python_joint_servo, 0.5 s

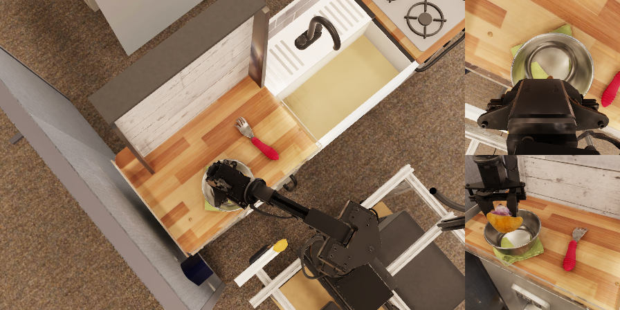R joints 20 0 32 1 58 -10, 246 90 94, -2 0 -100, 48 -88 -1, 33. Camera 122 184 1194, 15 -13 -98, -63 -78 1
arm.servo_j([0.344, -0.002, 0.564, 0.020, 1.013, -0.176])
arm.gripper.move(0.033)

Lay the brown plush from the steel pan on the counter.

arm.servo_j([0.395, 0.139, 0.369, 0.021, 1.058, -0.197])
arm.gripper.move(0.000)
